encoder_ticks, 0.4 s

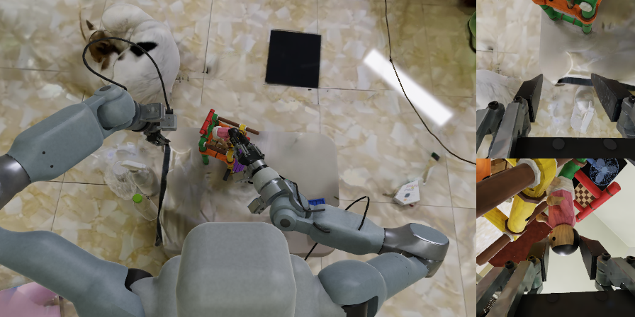R joints -31 39 -41 130 -95 -25 -37, 477 -2 229, 87 47 -14, -25 66 71, 34. L joints -78 -42 121 -106 -56 23 43, 485 197 222, 22 -26 -94, -97 -3 -22, 55. Camera -4 -2 1285, 35 -1 -94, -1 -100 0
1696,2494,1586,3522,968,1763,1622,34,1158,1570,3422,842,1407,2305,2532,55

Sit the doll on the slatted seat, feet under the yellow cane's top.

1813,2564,1598,3553,1023,1953,1381,20,1158,1570,3422,842,1407,2305,2532,55
